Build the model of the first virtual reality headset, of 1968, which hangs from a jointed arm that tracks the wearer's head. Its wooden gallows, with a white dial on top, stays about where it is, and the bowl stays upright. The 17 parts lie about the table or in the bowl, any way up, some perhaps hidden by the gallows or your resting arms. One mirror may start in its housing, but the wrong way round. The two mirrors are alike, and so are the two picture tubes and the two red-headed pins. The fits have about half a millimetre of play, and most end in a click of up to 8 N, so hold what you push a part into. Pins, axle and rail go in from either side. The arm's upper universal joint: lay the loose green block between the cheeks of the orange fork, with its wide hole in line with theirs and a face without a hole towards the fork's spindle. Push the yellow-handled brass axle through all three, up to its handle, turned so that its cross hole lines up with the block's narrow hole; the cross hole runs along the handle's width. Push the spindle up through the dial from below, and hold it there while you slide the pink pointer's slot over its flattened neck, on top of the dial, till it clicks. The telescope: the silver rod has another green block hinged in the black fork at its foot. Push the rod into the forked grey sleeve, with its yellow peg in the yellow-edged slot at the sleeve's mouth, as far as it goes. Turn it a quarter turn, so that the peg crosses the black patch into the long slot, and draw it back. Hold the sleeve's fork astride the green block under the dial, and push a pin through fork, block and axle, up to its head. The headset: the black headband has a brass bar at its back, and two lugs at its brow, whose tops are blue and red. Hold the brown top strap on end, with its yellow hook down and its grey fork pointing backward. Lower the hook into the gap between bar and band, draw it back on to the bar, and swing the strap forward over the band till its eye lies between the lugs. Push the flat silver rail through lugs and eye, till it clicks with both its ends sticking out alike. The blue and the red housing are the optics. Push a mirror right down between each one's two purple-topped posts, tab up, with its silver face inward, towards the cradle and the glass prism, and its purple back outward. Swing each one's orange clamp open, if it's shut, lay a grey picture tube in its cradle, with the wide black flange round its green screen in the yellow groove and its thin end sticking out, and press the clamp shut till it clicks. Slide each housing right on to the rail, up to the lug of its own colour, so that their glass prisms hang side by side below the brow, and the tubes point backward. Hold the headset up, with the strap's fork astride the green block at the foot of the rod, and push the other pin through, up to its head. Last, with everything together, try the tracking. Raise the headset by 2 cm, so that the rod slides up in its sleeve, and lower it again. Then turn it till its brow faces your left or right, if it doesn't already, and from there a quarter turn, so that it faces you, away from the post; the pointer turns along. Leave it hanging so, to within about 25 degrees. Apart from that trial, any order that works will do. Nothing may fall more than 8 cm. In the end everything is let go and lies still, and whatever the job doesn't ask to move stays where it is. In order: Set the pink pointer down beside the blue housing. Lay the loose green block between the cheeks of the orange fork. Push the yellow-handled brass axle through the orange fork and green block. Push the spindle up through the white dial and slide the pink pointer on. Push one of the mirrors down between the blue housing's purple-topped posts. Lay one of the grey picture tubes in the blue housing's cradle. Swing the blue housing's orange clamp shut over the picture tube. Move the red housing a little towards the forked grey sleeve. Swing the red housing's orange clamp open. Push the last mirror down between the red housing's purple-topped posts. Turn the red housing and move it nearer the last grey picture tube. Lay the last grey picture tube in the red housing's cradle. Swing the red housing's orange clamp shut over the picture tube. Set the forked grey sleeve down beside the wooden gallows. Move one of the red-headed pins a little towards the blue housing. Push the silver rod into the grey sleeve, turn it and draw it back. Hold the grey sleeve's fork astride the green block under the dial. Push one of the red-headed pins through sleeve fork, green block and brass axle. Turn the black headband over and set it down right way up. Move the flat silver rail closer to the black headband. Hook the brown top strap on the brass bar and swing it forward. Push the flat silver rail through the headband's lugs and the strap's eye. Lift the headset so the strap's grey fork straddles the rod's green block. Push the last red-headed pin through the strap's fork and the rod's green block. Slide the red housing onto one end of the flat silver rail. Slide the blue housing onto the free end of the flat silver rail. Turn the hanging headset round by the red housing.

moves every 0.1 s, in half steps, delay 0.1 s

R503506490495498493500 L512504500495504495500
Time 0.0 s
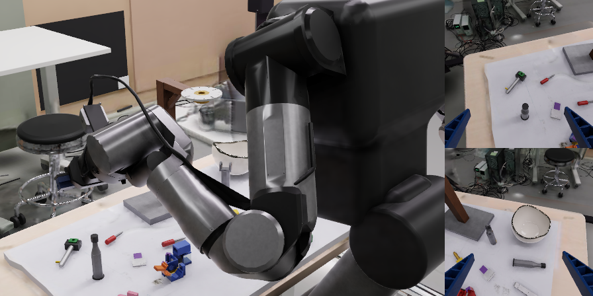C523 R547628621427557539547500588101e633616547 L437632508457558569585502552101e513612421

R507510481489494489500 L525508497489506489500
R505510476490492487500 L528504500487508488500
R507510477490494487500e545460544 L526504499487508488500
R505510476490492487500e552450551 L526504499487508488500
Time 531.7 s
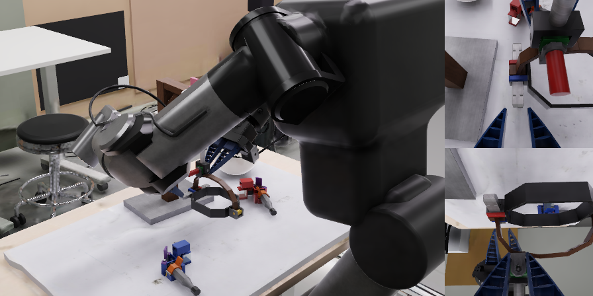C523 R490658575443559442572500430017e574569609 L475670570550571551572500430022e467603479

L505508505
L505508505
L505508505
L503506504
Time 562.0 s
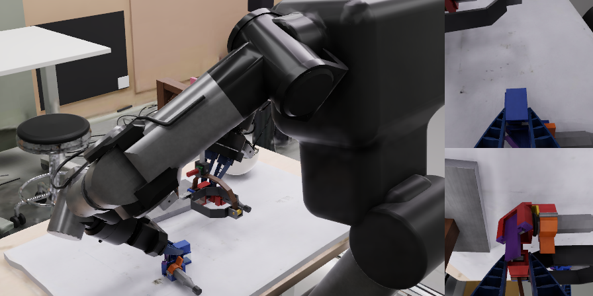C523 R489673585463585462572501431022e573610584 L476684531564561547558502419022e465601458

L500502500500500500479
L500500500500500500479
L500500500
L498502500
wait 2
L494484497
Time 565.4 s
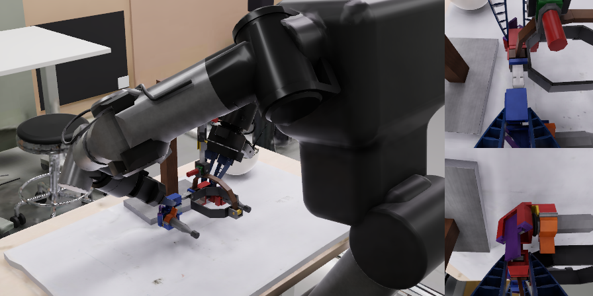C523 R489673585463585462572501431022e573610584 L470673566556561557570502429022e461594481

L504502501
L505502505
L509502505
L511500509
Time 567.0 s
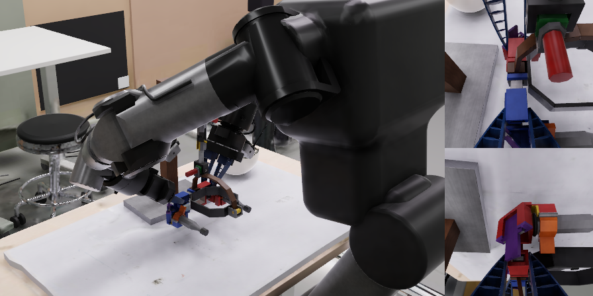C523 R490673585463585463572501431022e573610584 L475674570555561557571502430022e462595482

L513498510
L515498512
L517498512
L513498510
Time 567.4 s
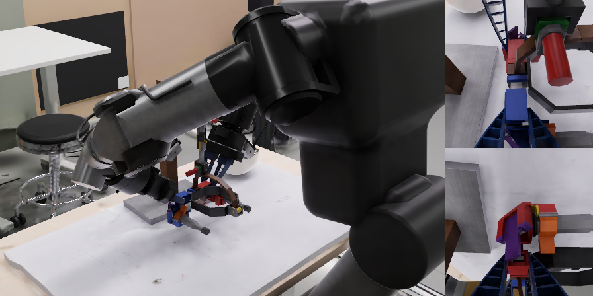C523 R490674586463585463572501431022e573610584 L475674571554561557572502430022e462595482

R499500496 L511498507
R499500496 L509498505
L504500502
hold
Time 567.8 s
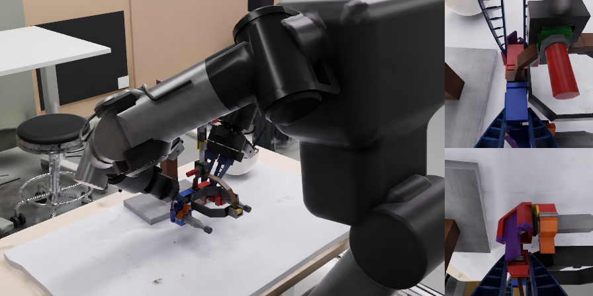C523 R490674585463585462572501431022e573610584 L477674572555561557571502430022e462595483

hold
L502500500500500500514
L502500500500500500507
L502500500500500500505
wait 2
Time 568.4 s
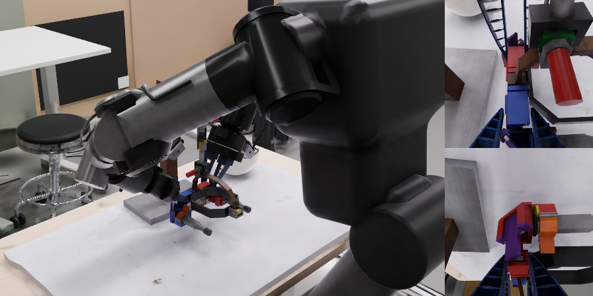C523 R489673585463585462572501431022e573610584 L477674572555561557571502430029e462595483

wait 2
L493494491
L488486484
L480484479
L482484480
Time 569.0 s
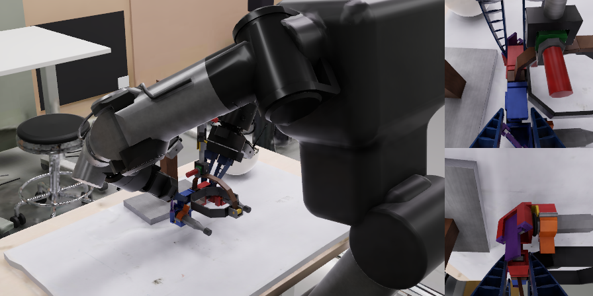C523 R489673585463585462572501431022e573610584 L475672570555561557571502429029e461594480

L484484482
L484482482498498500500
L484482480
L486486484
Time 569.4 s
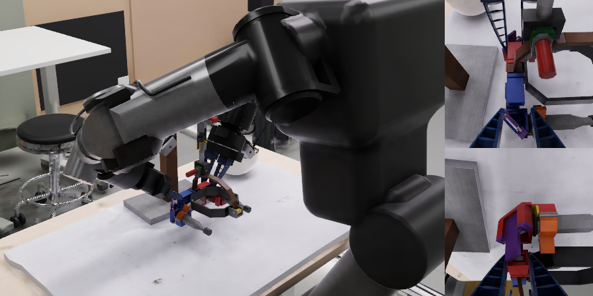C523 R489674585463585462572501431022e573610584 L472669567555561557571501430029e459591477

L490492481498498502500
L491492475496496501500
L490496468496496503500
L492496469496496503500
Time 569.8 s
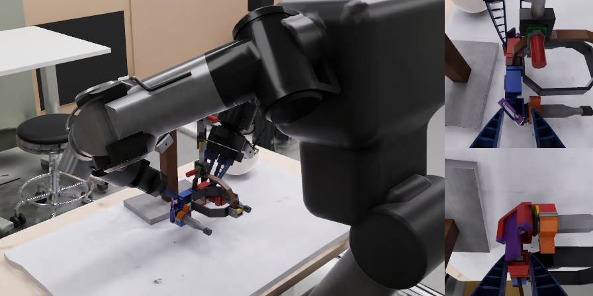C523 R489674585463585462572501431022e573610584 L470666563553563557573501431029e457588472

Re505496509 L492496469496498503500
Re507496509 L490496468496498503500
L490496470494496503500
L493498475496496503500
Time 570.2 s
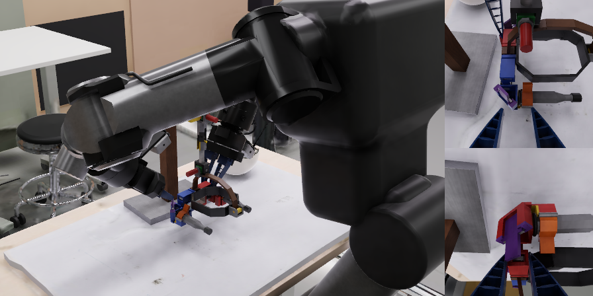C523 R490674585463585462572501431022e574610585 L469665557550566556574500433029e455585466

R498496498 L493496475498498504500
R498492498 L494496471496496503500
R500488498 L492496469494496503500
R500488500 L492496469494498503500
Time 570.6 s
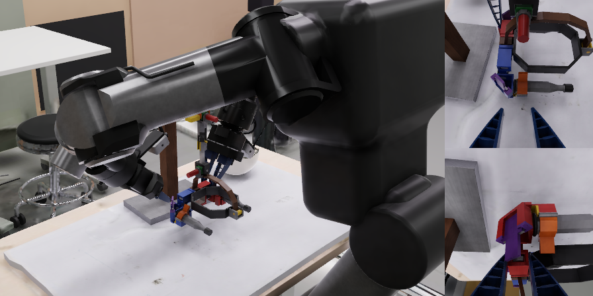C523 R490673585463585462572501431022e574609585 L467664551547569555576500435029e453580461

R500488500 L490496470496496503500
R500486500 L491494473496496503500
R498486500 L492494469496496503500
R498488500 L493496475
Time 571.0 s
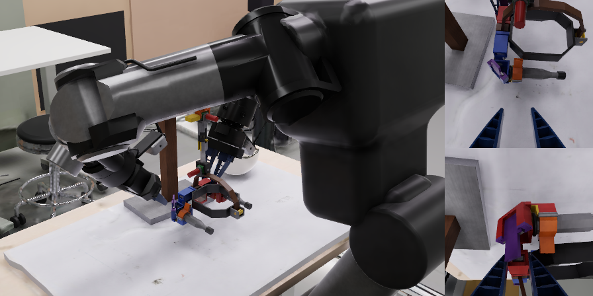C523 R490671585464585463572501431022e574609585 L466662546544571554578499437029e453577457

R496488499 L493498475496498503500
R496486499 L493496473494496503500
R496484499 L490494470496496503500
R498482500 L489492472495496505500
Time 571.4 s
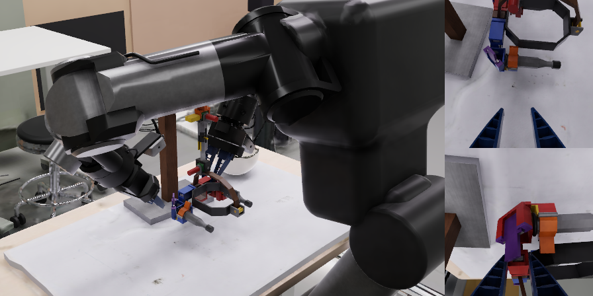C523 R490669585464585463572500431022e574609585 L464661541541574553579499439029e453573452

R498484500 L492494471496496503500
R496484499 L492494471496498503500
R498486500 L492494471496496503500
R496486499 L493496475496496503500
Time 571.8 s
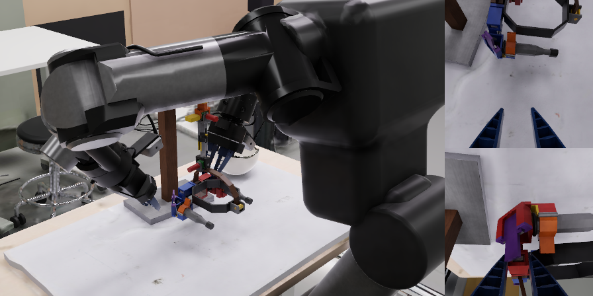C523 R490667585464585463572501431022e575609586 L463660535538577551581499441029e453568448

R496490499 L493496475496498503500
R496492499 L493494473496498503500
R498494500 L489492472496496503500
R498494500 L489494472496496503500
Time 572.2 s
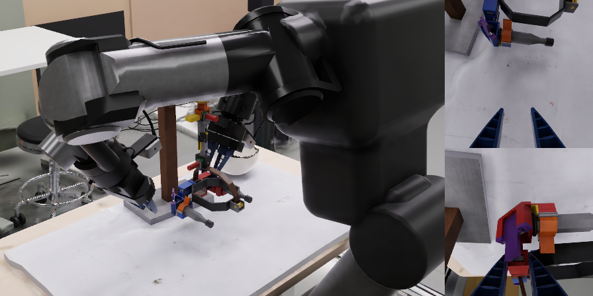C523 R490667585464585463572501431022e575609586 L462659530536579550582499443029e453565445

L491494473495496505500
L492494471495496505500
L491492473496498503500
L491494477496498503500
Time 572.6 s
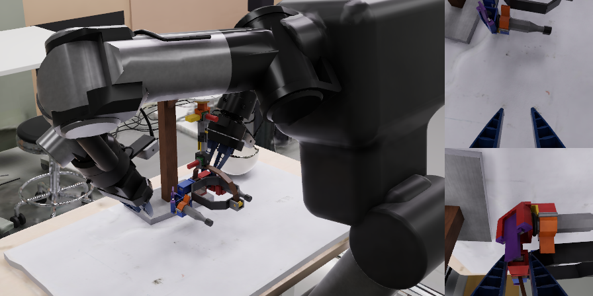C523 R490666585463585462572501431022e575608586 L460658524532582548584499446029e454561442

L493496479
L494496481498498502500
L494496481496496501500
L496496481
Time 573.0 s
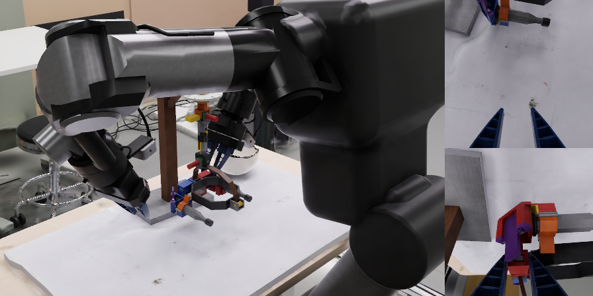C523 R490666585463585462572501431022e575608586 L459657520530583547585499447029e455558439

L494496483498498504500
L496496485
L496498485498498502500
L495498489
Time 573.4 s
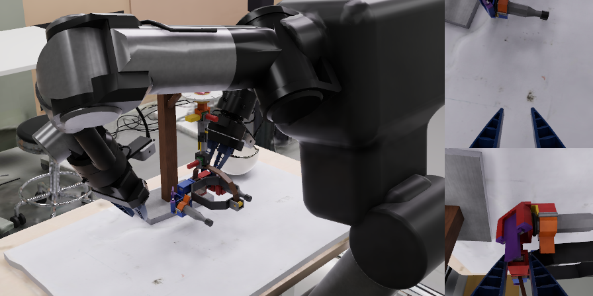C523 R490666585463585462572501431022e575608586 L458656518528584546586500448029e456556438

L497498490498498502500
L498498488
L497498490
L497498490498498502500
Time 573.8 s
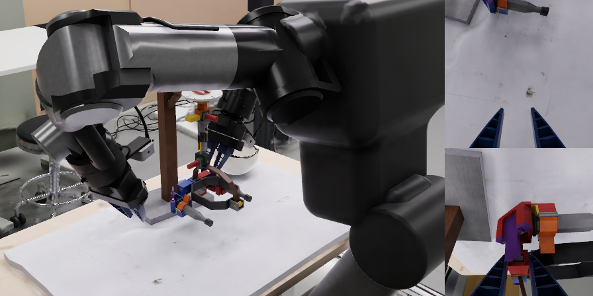C523 R490666585463585462572501431022e575608586 L457656516527585545586500449029e456555437

L497498490
L495498489
L495498491498498502500
L497498490
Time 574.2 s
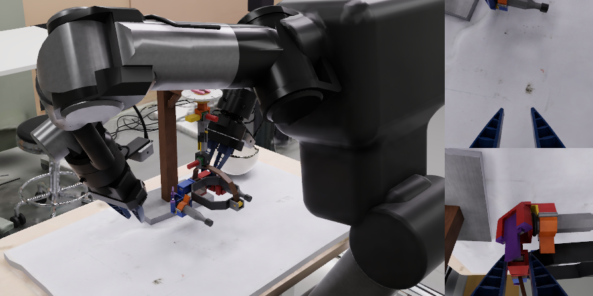C523 R490666585463585462572501431022e575608586 L457655514526586545587500450029e457554436

L497498490
L495498489498500502500
L497498492
hold
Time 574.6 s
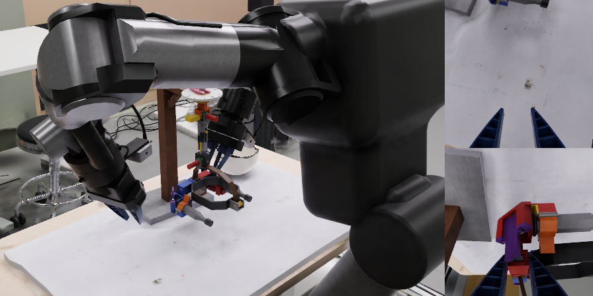C523 R490666585463585462572501431022e575608586 L456655512525587543587500451029e458552435

hold
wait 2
R500496500
R500494500
R500496500
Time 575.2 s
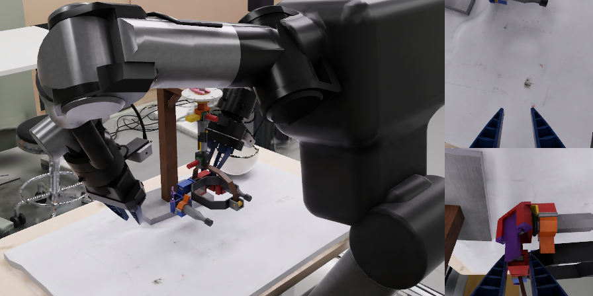C523 R489665585463585462572501431022e575608586 L456655512525587543587500451029e458552435

hold
R502506500
R502512498
R502516498
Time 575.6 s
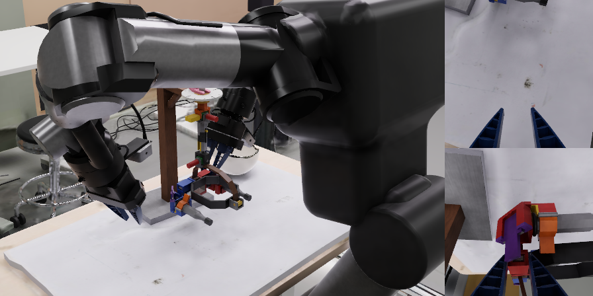C523 R489666585463585462572501431022e575608586 L456655512525587543587500451029e458552435

R502516498
R502516498
R500514498
R502514496
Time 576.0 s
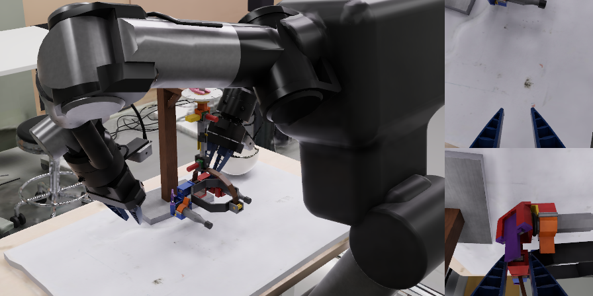C523 R489668586463585462572501431022e575609586 L456655512525587543587500451029e458552435

R502514496
R502514496
R502512498
R502512498
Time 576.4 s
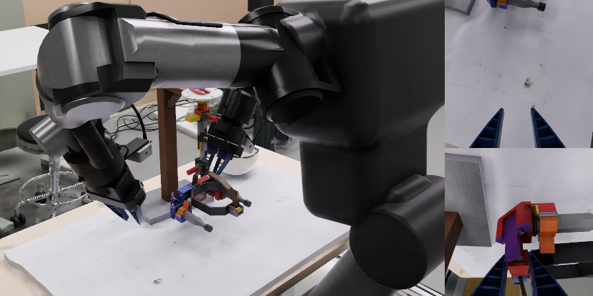C523 R489670585463585462572501431022e574609586 L456655512525587543587500451029e458552435

R502514498
R501514496
R502514496
R502514496
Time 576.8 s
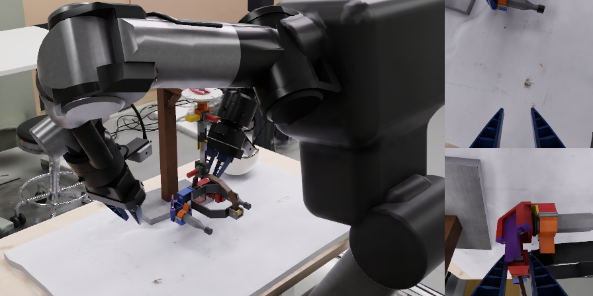C523 R489672585463585462572501431022e574609585 L456655512525587543587500451029e458552435

R502512498
R502508498
R502506498
R502504498
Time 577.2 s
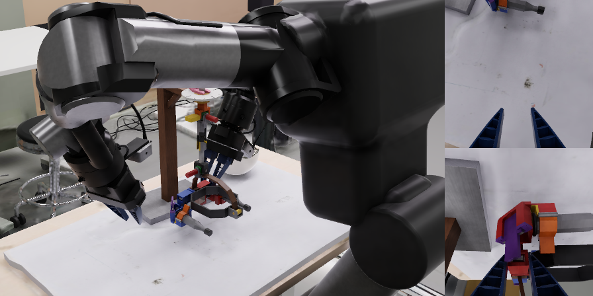C523 R489673586463585462572501431022e575610585 L456655512525587543587500451029e458552435

R502504496
R504504499
R504504499
R502504498
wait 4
R508502499500514500490
R514502498500530500490
R520502499500536500490
R520502499500536500490
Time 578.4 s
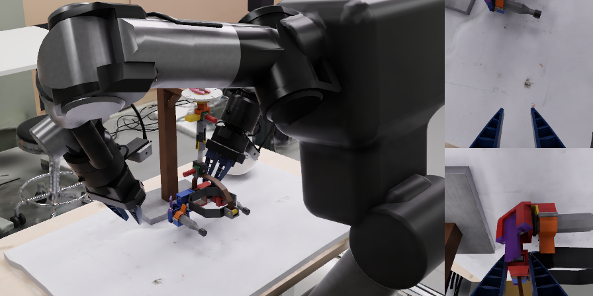C523 R491673584457585469559501420022e581614581 L456655512525587543587500451029e458552435

R519502496500536500490
R519502494500536500490
R517502490500536500490
R518502488500536502490
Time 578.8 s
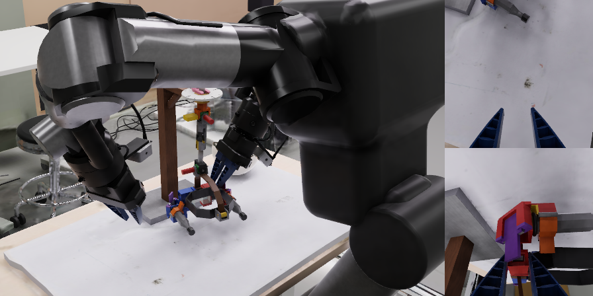C523 R494673584451585482536501407022e590620574 L456655512525587543587500451029e458552435

R516502486500536502490
R516502486498534500490
R510502487498520500490
R507502489500518500490e518504488
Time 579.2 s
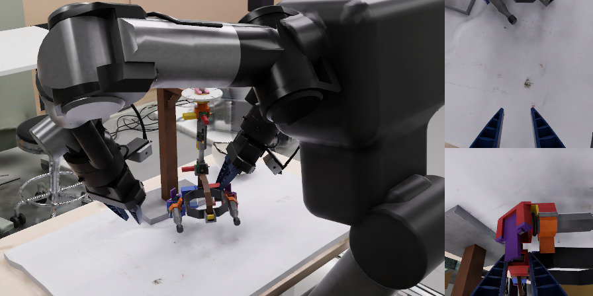C523 R496673582447585493516501401022e595623566 L456655512525587543587500451029e458552435

R509500491500524500490e520504486
R509502489500520500490
R507502489498520500490
R505500489498522500490
